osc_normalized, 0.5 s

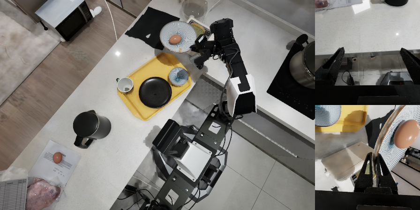R 327 -415 255, 71 -4 -71, 70 -6 71, 6. L 143 332 112, 91 0 -42, -2 -100 -3, 101. Camera 207 29 911, 13 -18 -98, -80 -59 0

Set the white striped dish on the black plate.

[0.036, 0.356, -0.194, 0.005, 0.001, 0.191, 1.00, 0.000, 0.000, 0.000, 0.000, 0.000, 0.000, -1.00]
